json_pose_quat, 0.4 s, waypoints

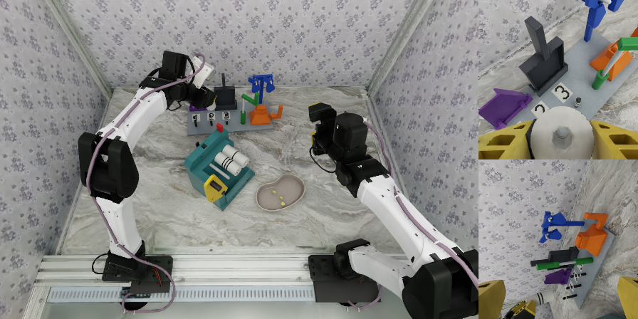R 363 -217 251, 90 20 -39, -34 -24 -91, 80. L 521 110 209, 58 -46 -68, -64 -77 -2, 36. Camera -112 -3 855, 50 1 -86, 0 -100 -1
{"right": {"position": [0.363, -0.217, 0.251], "rotation": [0.401, -0.689, 0.470, -0.380], "gripper": 0.080}, "left": {"position": [0.521, 0.110, 0.209], "rotation": [0.125, 0.860, -0.314, 0.382], "gripper": 0.036}}

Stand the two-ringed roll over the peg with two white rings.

{"right": {"position": [0.371, -0.230, 0.244], "rotation": [0.360, -0.701, 0.474, -0.392]}, "left": {"position": [0.533, 0.120, 0.175], "rotation": [0.112, 0.861, -0.318, 0.382], "gripper": 0.000}}
